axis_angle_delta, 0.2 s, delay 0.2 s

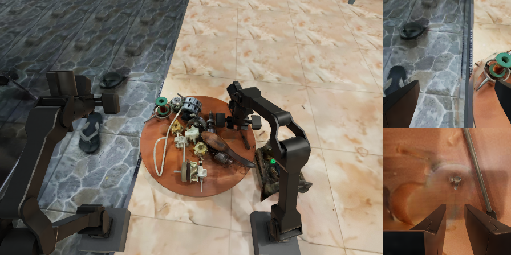R 406 -194 43, 8 -1 -100, -7 -100 0, 17. L 352 313 295, 79 0 -62, 1 -100 1, 69. Camera -100 -8 823, 55 1 -84, 2 -100 0

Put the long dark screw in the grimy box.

right position: 0.5 -0.2 -1.3; rotation: 0.68 -0.40 -0.61 0.2; gripper: 1.6
left position: 0.0 0.0 0.0; rotation: 0.90 -0.43 -0.03 0.1; gripper: 7.0
